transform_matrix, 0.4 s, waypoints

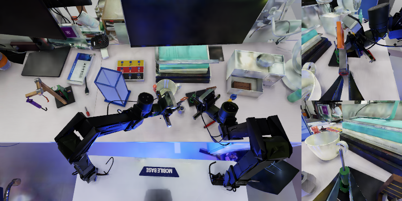R 365 -163 54, 71 65 -27, 68 -74 1, 16. L 299 -74 105, 31 -89 -33, -94 -33 0, 9. Camera 7 5 866, 38 5 -92, 5 -100 -4
right matrix: 0.194 0.678 0.709 0.365 0.186 -0.735 0.651 -0.163 0.963 0.006 -0.269 0.054; gripper: 0.016
left matrix: 0.105 -0.944 0.311 0.299 -0.311 -0.329 -0.892 -0.074 0.945 -0.003 -0.328 0.105; gripper: 0.009

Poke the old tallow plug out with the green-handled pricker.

right matrix: 0.198 0.675 0.711 0.362 0.181 -0.738 0.650 -0.164 0.963 0.000 -0.268 0.052; gripper: 0.000
left matrix: 0.106 -0.944 0.311 0.302 -0.312 -0.329 -0.892 -0.074 0.944 -0.002 -0.329 0.099; gripper: 0.000
